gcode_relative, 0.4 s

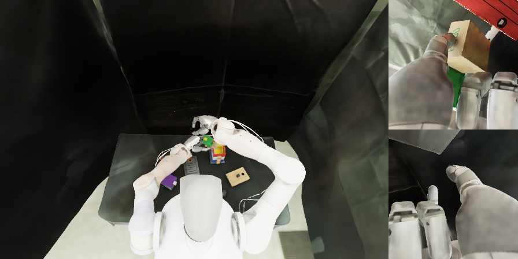R 506 16 422, 2 57 -82, -100 2 -1, 30, tips -46 -77 199, -43 -114 198, -22 -78 97, -3 -80 91, 16 -85 80. L 562 -81 165, 1 -93 -37, 96 -10 28, 52, tips -50 67 198, -49 132 199, -25 78 97, -3 80 93, 15 86 83. Camera -113 10 1352, 56 0 -83, 0 -100 -1

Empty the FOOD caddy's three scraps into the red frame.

T1 G91 G1 X0.0 Y0.0 Z0.0 A0.0 B0.0 C0.0 S32.7
T2 G91 G1 X-2.3 Y-4.3 Z4.3 A14.2 B-7.5 C-1.4 S7.5
